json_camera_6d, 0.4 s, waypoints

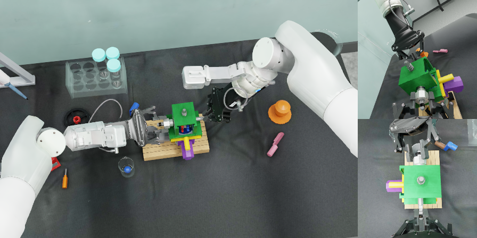R 70 -9 1062, -50 45 74, -15 -89 44, 7. L -43 13 1056, 93 -15 33, 13 99 8, 23. Camera 1083, 0 -44 -90
{"right": {"position": [0.070, -0.009, 1.062], "rotation": [-0.856, -0.107, -0.506, -0.149, -0.887, 0.438], "gripper": 0.007}, "left": {"position": [-0.043, 0.013, 1.056], "rotation": [0.341, 0.027, -0.940, 0.128, 0.989, 0.075], "gripper": 0.023}}

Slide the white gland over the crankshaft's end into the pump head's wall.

{"right": {"position": [0.070, -0.009, 1.062], "rotation": [-0.856, -0.105, -0.505, -0.149, -0.887, 0.437], "gripper": 0.000}, "left": {"position": [-0.037, 0.011, 1.055], "rotation": [0.343, 0.029, -0.939, 0.123, 0.990, 0.075], "gripper": 0.000}}
